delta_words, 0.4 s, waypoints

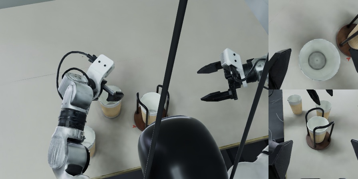R 182 699 526, -91 42 1, 2 1 100, 81. L -66 761 564, 45 73 52, 75 -1 -66, 82. Camera 879, 0 81 59, 100 0 0

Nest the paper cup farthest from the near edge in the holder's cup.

R right 1 up 1 tipaway 0 open 1 L right 1 down 36 near 1 tipaway 0
